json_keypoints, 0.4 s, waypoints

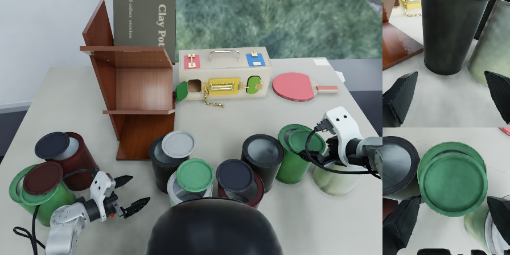R 386 -262 158, 62 32 -72, 45 -89 -1, 79. L 320 170 74, 61 -75 -26, -75 -65 11, 81. Camera 7 7 674, 65 4 -76, 3 -100 -3
{"right": {"points": [312.0, -300.5, 244.4, 363.8, -218.0, 158.6, 408.6, -306.4, 157.9]}, "left": {"points": [246.9, 259.5, 105.1, 282.3, 136.9, 79.1, 358.0, 202.5, 68.4]}}

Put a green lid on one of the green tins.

{"right": {"points": [313.2, -300.3, 240.8, 366.6, -218.6, 156.3, 409.8, -303.7, 155.2]}, "left": {"points": [246.9, 259.6, 105.2, 282.3, 137.1, 79.1, 358.0, 202.7, 68.5]}}
